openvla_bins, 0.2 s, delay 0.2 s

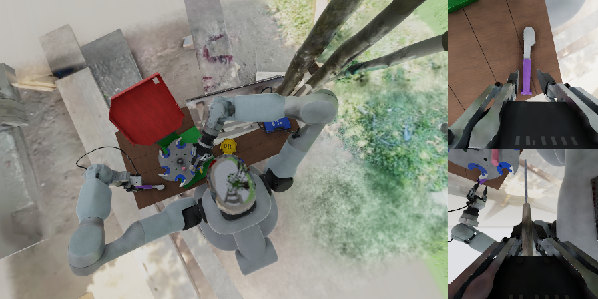R -137 85 884, -42 83 35, 87 48 -10, 18. L -460 207 1122, 29 33 90, 3 94 -35, 35. Camera 1626, 0 -18 -98

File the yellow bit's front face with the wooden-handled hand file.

127 129 136 128 128 128 0 128 128 128 128 128 128 100
